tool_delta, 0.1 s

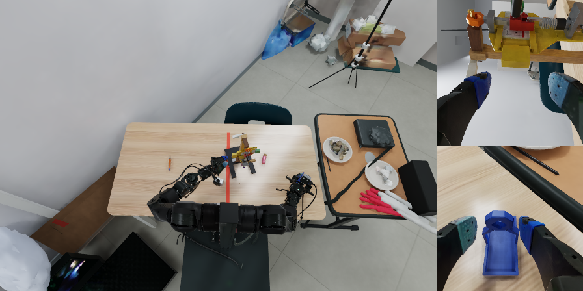R 479 1270 458, 58 34 74, 79 0 -61, 40. L 37 1102 485, 85 0 53, 2 100 -3, 57. Camera 1328, 0 89 46, 100 0 0

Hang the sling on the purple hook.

R498500501500499500460 L500500500500500500501
